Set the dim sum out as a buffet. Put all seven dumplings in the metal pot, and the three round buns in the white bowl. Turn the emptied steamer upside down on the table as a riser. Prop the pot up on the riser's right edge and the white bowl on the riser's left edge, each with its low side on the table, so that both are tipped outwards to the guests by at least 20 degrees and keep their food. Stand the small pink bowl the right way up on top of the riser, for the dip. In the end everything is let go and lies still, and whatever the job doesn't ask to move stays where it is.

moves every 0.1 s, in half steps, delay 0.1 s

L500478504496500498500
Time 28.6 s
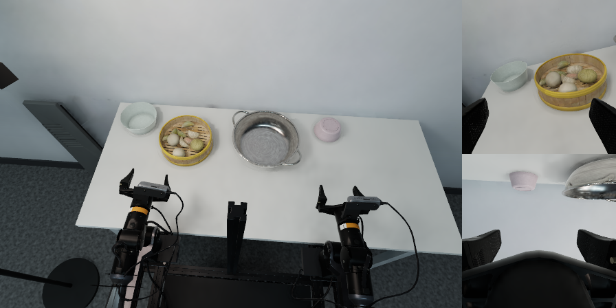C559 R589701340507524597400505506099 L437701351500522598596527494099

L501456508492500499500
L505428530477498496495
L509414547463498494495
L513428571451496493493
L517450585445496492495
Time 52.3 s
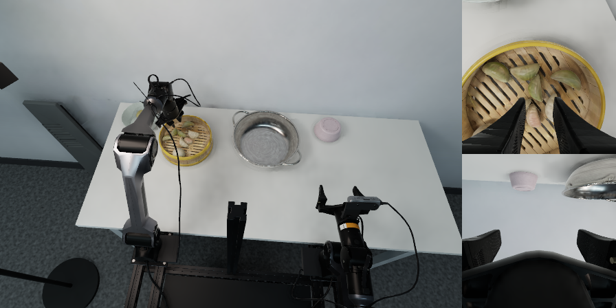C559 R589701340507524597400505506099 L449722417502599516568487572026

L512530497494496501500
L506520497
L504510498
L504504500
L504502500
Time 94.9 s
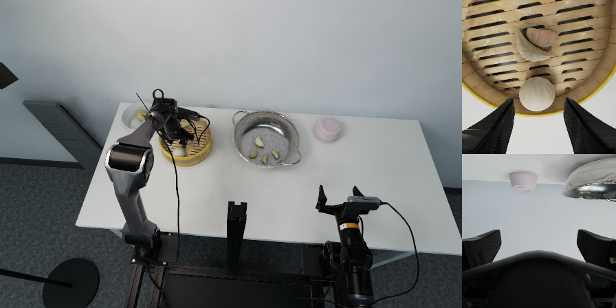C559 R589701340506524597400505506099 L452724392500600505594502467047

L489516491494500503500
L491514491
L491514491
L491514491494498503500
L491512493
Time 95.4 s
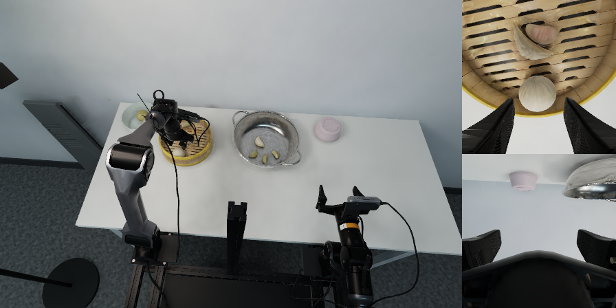C559 R589701340506524597400505506099 L452725392499600503594502467047

L494508497
L498504498
L500502498
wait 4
L500512500496494500500
L498526500494490501500
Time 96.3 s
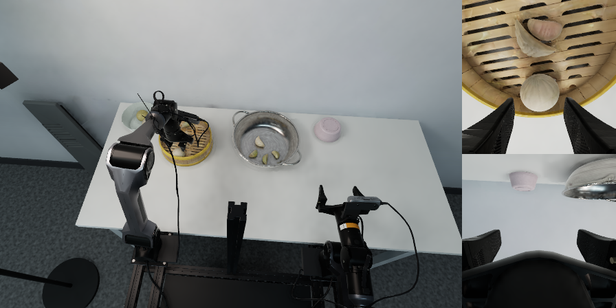C559 R589701340506524597400505506099 L451726391499600501594502467047

L498542500488486503500
L498552500486484503500
L498552502488488503500
L501544506490492501500
L503530510494498501500
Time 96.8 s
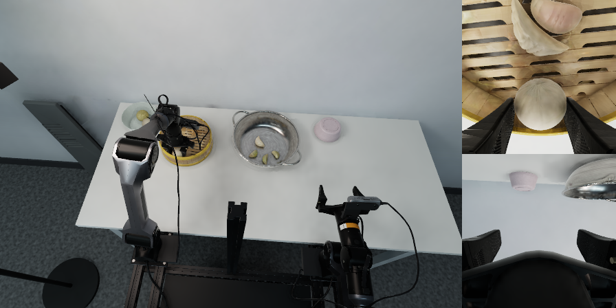C559 R589701340506524597400505506099 L450736389496599490597501475047

L503520512
L503510510
L503504510
L503500510502498500488
L503498510502498500488
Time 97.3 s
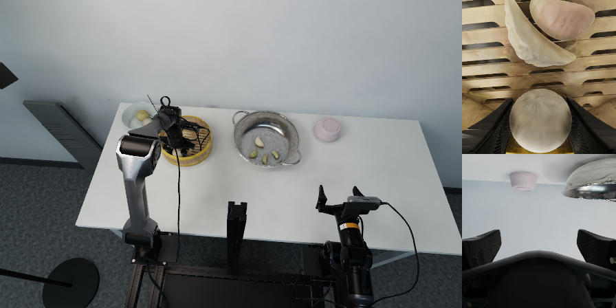C559 R589701340506524597400505506099 L450740389496599487597501475046

L503498510502498500492
L503498510502500500492
L503498510504500500492
L503482508508500499490
L503466506510500499490
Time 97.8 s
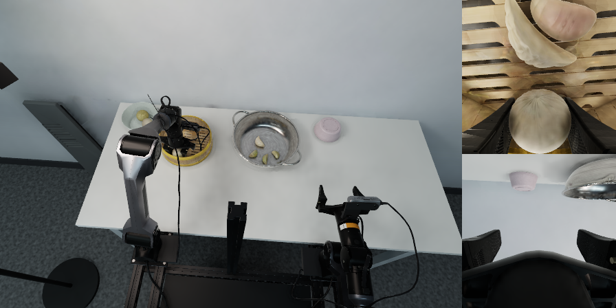C559 R589701340506524597400505506099 L450740389496599486597501476044

L503434508518500496490
L503410506524500496490
L502414502524500496490
L500432496518500498490
L497462492508500499490
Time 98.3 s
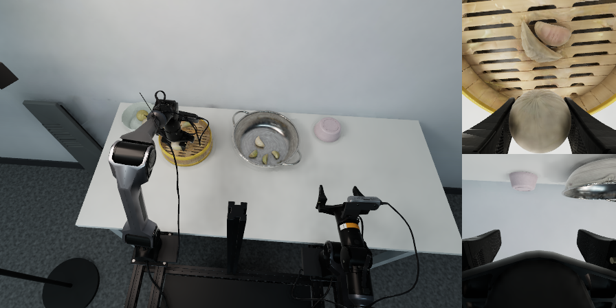C559 R589701340506524597400505506099 L451727392498600501597502476044

L497484490
L497494490
L497496490
L497496490
L497496490
L497496490
L497496494
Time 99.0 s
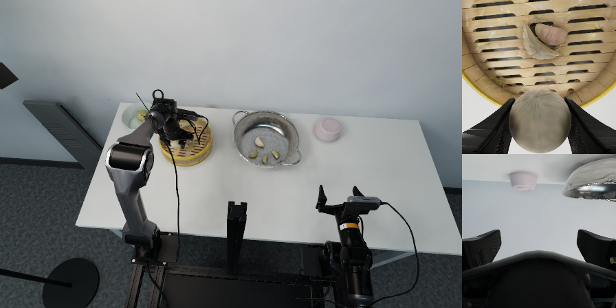C559 R589701340506524597400505506099 L451724392498600503597502476044

hold
hold
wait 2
L483496514502504502490
L467492530504506504490
L432484559511512505490
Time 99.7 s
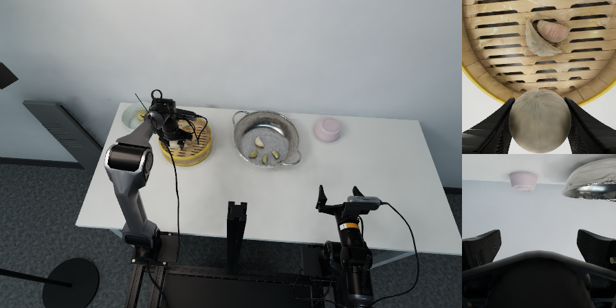C559 R589701340506524597400505506099 L449723392498600503597503476044

L404480582515518509490
L380486599519522512490
L370492606519524512490
L367498610519524512490
L365500612521524512490
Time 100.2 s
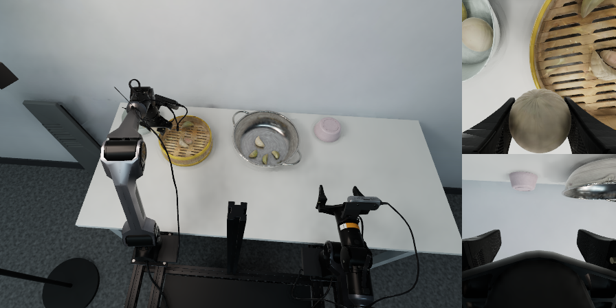C559 R589701340506524597400505506099 L427721408494599513594510466044

L369506612522524514490
L373512610524524514490
L397536595517522508490
L420556579511518505490
L455574555502512500490
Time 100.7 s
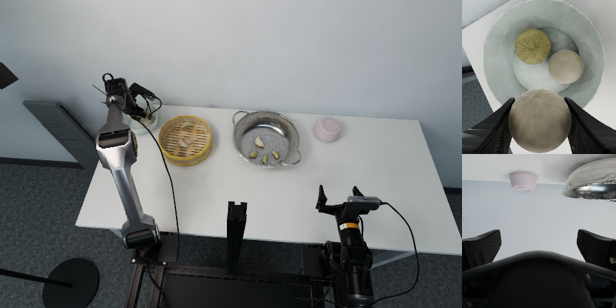C559 R589701340506524597400505506099 L400725429489596526586522454044

L482584536496506496490
L496576524494504497490
L502566518492502497490
L503544514494502497490
L505530510
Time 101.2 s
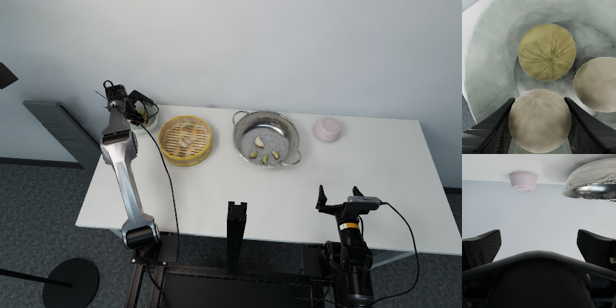C559 R589701340506524597400505506099 L395741433492597521585518451044

L507514509
L505506510
L505496512502500500514
L505488512504500500510
L507490509504502500505
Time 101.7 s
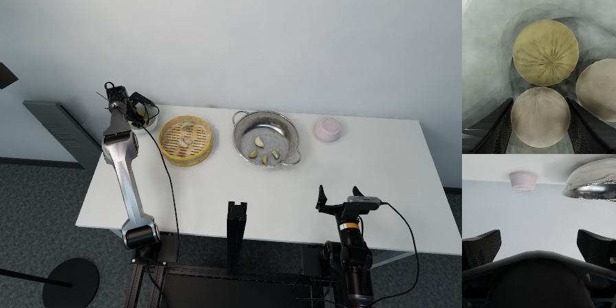C559 R589701340506524597400505506099 L395743434492598520585517450051

L507496507
L507496507
L507496507
L507498507
L507498507
L505498506
L503498506
L502498504
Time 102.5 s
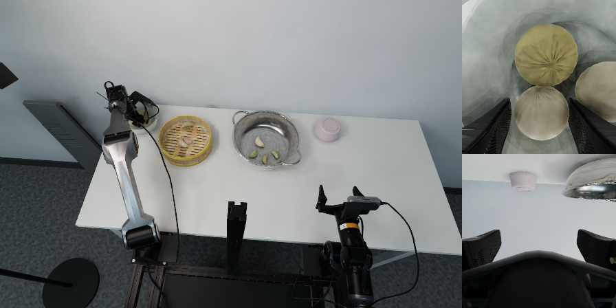C559 R589701340506524597400505506099 L396743434492598520585517450054

hold
hold
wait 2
L502478500502500502500
L502456498506500501500
L509424493510502503500
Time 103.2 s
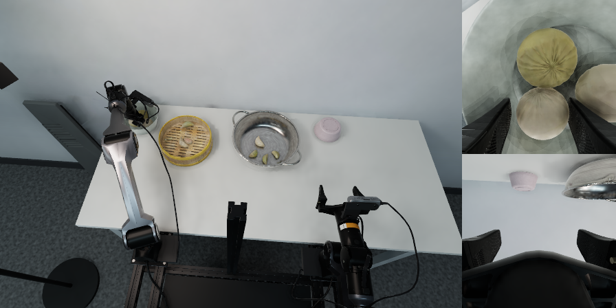C559 R589701340506524597400505506099 L396741435492597522585518451054

L517404488515504505500
L549406485513512505495
L579416484509518505495
L617450482500528504492
L641478479494534503493
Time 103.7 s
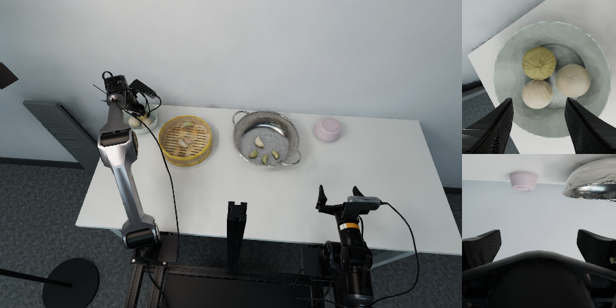C559 R589701340506524597400505506099 L405721433491595531581525446048

L652498476492536503491
L652508474492536505494
L650508476492536505492
L645504481495534507494
L617522484492528505494
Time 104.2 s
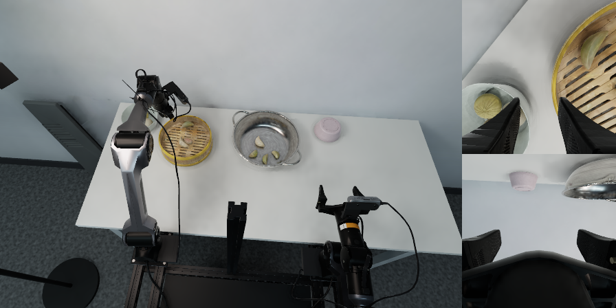C559 R589701340506524597400505506099 L438719429498595530563524426035

L591542483488522505500
L549550487488512505500
L515552492488504505500
L497538494492500505500
L492526497494498503500
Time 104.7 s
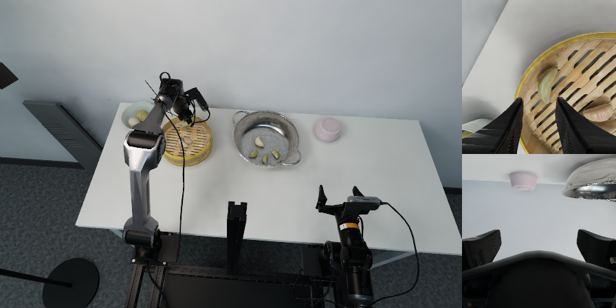C559 R589701340506524597400505506099 L454724428501596526552522417031

L492518497
L492516497
L492516497
L492516497
L494514497
L494510499
L494504499
